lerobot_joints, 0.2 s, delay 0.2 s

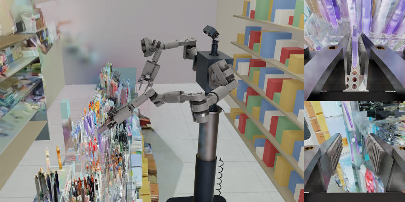R joints -3 89 44 -88 58 120 7, 421 -47 308, 37 -8 -92, 90 -20 38, 33. L joints 28 33 -20 -102 -30 52 -81, 677 464 259, 80 1 -60, 0 -100 -1, 8. Camera 556 1836 912, -10 -93 -34, -99 10 0
{"right_j1.pos": -2.5, "right_j2.pos": 88.9, "right_j3.pos": 43.9, "right_j4.pos": -87.7, "right_j5.pos": 57.6, "right_j6.pos": 119.6, "right_j7.pos": 6.8, "right_grip.pos": 41, "left_j1.pos": 27.7, "left_j2.pos": 32.6, "left_j3.pos": -20.2, "left_j4.pos": -102.0, "left_j5.pos": -30.4, "left_j6.pos": 52.5, "left_j7.pos": -81.3, "left_grip.pos": 10}

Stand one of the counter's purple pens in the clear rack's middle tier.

{"right_j1.pos": -2.4, "right_j2.pos": 89.1, "right_j3.pos": 43.9, "right_j4.pos": -87.2, "right_j5.pos": 57.4, "right_j6.pos": 119.4, "right_j7.pos": 6.6, "right_grip.pos": 43, "left_j1.pos": 28.1, "left_j2.pos": 32.8, "left_j3.pos": -20.1, "left_j4.pos": -101.8, "left_j5.pos": -29.7, "left_j6.pos": 52.3, "left_j7.pos": -81.7, "left_grip.pos": 1}
